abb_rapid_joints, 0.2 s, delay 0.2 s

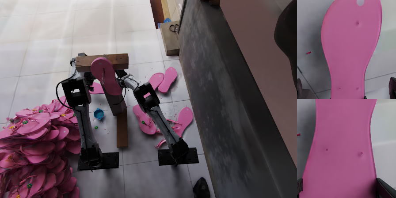R joints 30 167 132 -26 -30 -42, 493 177 83, 11 65 -75, 99 -17 1, 73. L joints 10 153 131 -66 1 -69, 508 296 149, 5 -1 -100, 98 -19 5, 98. Camera -112 -48 1089, 46 -3 -89, -6 -100 0
T_ROB_R: MoveAbsJ [30.3,166.6,132.4,-26.1,-30.0,-42.2], vmax, fine, tool0;
T_ROB_R: g_MoveTo 73.1;
T_ROB_L: MoveAbsJ [10.0,152.7,131.2,-65.8,1.3,-68.8], vmax, fine, tool0;
T_ROB_L: g_MoveTo 98.2;

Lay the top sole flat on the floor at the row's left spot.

T_ROB_R: MoveAbsJ [30.3,167.0,133.4,-27.4,-34.3,-43.7], vmax, fine, tool0;
T_ROB_R: g_MoveTo 39.8;
T_ROB_L: MoveAbsJ [8.4,154.8,131.9,-67.3,0.4,-71.9], vmax, fine, tool0;
